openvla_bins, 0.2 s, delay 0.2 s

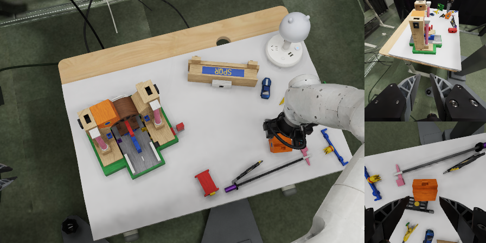R 294 35 1194, 1 38 93, -100 9 -2, 67. L -431 133 1019, 55 -4 83, 48 83 -28, 21. Camera 1230, 0 -32 -95

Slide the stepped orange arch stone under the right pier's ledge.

128 130 135 128 128 128 217 128 128 128 128 128 128 70
